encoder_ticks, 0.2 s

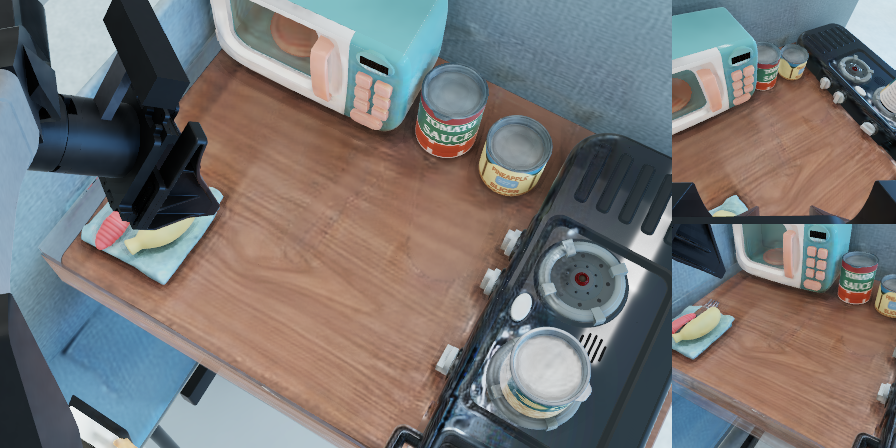R joints 43 86 65 -61 50 68, 264 101 148, 58 -51 -63, -55 -82 16, 43. Camera 39 -173 823, 35 21 -91, 51 -86 0
2533,3024,2782,1351,2622,2827,43

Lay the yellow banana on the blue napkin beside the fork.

done
